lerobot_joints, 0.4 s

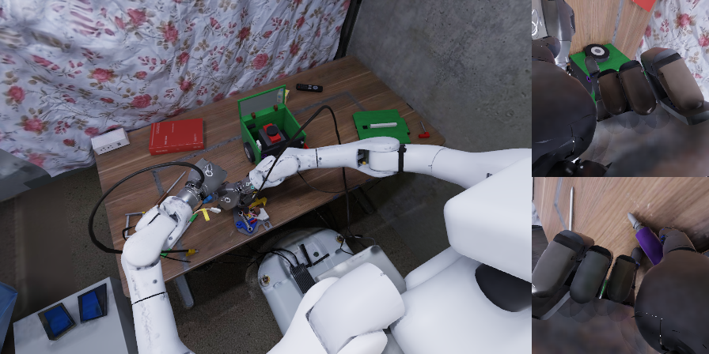R joints -1 4 -82 -56 -96 28 5, 520 272 14, 70 0 -71, -1 -100 -1, 33, tips -64 -141 232, -63 -183 231, -25 -142 141, -5 -144 132, 11 -151 128. L joints 78 67 -30 -109 49 -53 -4, 458 303 229, 39 5 -92, 77 -57 29, 33, tips -71 143 216, -72 187 220, -35 149 126, -22 154 116, -3 163 109. Camera 30 341 963, 46 -23 -86, -45 -89 0
{"right_j1.pos": -1.1, "right_j2.pos": 4.4, "right_j3.pos": -81.7, "right_j4.pos": -56.0, "right_j5.pos": -96.4, "right_j6.pos": 28.3, "right_j7.pos": 5.4, "right_grip.pos": 35, "right_thumb_x.pos": -64.1, "right_thumb_y.pos": -140.6, "right_thumb_z.pos": 232.1, "right_index_x.pos": -63.0, "right_index_y.pos": -182.9, "right_index_z.pos": 230.7, "right_middle_x.pos": -25.0, "right_middle_y.pos": -142.1, "right_middle_z.pos": 141.5, "right_ring_x.pos": -5.2, "right_ring_y.pos": -143.6, "right_ring_z.pos": 131.6, "right_little_x.pos": 11.1, "right_little_y.pos": -150.9, "right_little_z.pos": 128.0, "left_j1.pos": 78.3, "left_j2.pos": 66.6, "left_j3.pos": -29.6, "left_j4.pos": -108.8, "left_j5.pos": 49.1, "left_j6.pos": -52.6, "left_j7.pos": -4.0, "left_grip.pos": 35, "left_thumb_x.pos": -71.5, "left_thumb_y.pos": 142.6, "left_thumb_z.pos": 216.2, "left_index_x.pos": -72.2, "left_index_y.pos": 187.4, "left_index_z.pos": 220.0, "left_middle_x.pos": -34.9, "left_middle_y.pos": 149.4, "left_middle_z.pos": 125.5, "left_ring_x.pos": -21.6, "left_ring_y.pos": 153.7, "left_ring_z.pos": 116.2, "left_little_x.pos": -2.6, "left_little_y.pos": 162.6, "left_little_z.pos": 108.5}

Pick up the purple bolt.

{"right_j1.pos": -1.1, "right_j2.pos": 4.4, "right_j3.pos": -81.8, "right_j4.pos": -56.4, "right_j5.pos": -96.6, "right_j6.pos": 28.2, "right_j7.pos": 5.9, "right_grip.pos": 0, "right_thumb_x.pos": -60.1, "right_thumb_y.pos": -147.2, "right_thumb_z.pos": 230.1, "right_index_x.pos": -60.5, "right_index_y.pos": -176.6, "right_index_z.pos": 228.8, "right_middle_x.pos": -25.0, "right_middle_y.pos": -142.1, "right_middle_z.pos": 141.5, "right_ring_x.pos": -5.2, "right_ring_y.pos": -143.6, "right_ring_z.pos": 131.6, "right_little_x.pos": 11.0, "right_little_y.pos": -151.0, "right_little_z.pos": 127.9, "left_j1.pos": 78.3, "left_j2.pos": 66.6, "left_j3.pos": -29.6, "left_j4.pos": -108.8, "left_j5.pos": 49.1, "left_j6.pos": -52.6, "left_j7.pos": -4.0, "left_grip.pos": 39, "left_thumb_x.pos": -71.2, "left_thumb_y.pos": 143.2, "left_thumb_z.pos": 216.1, "left_index_x.pos": -72.0, "left_index_y.pos": 186.9, "left_index_z.pos": 219.9, "left_middle_x.pos": -34.9, "left_middle_y.pos": 149.4, "left_middle_z.pos": 125.5, "left_ring_x.pos": -21.6, "left_ring_y.pos": 153.7, "left_ring_z.pos": 116.2, "left_little_x.pos": -2.6, "left_little_y.pos": 162.6, "left_little_z.pos": 108.5}
